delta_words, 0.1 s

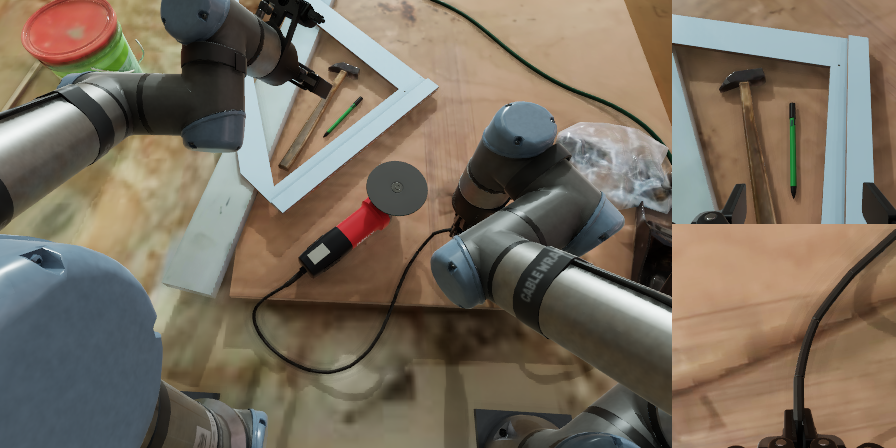R 215 695 305, 0 100 0, -22 0 -97, 7. L -62 551 551, 36 82 45, 79 0 -62, 74. Camera 752, -2 91 42, 100 2 0

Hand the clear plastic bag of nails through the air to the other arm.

R left 5 up 2 near 24 tipaway 0 close 6 L open 1
